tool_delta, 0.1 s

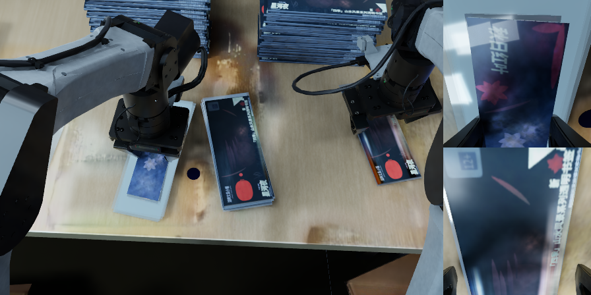R 297 691 412, 8 100 1, 97 -8 21, 88. L -71 686 345, 0 100 -2, 99 0 -15, 48. Camera 714, 4 89 46, 100 -5 0

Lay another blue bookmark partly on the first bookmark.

R499499469500500500501 L500494479500500500494
